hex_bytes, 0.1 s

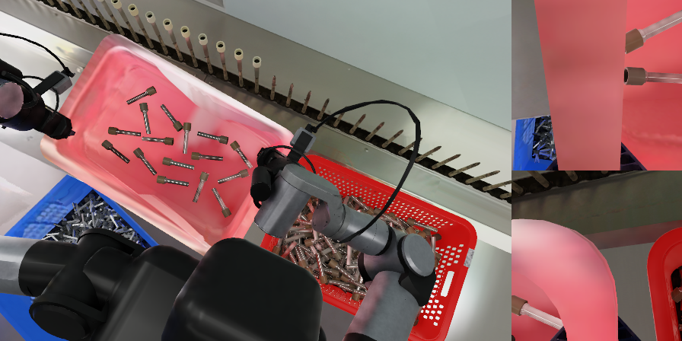R 63 903 222, 6 84 53, 85 24 -47, 23. L -466 895 295, 10 99 11, 86 -3 -51, 25. Camera 1217, 0 98 21, 100 0 0

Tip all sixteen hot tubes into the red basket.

8067FD802800800800FFF8028017FC800800800FFF
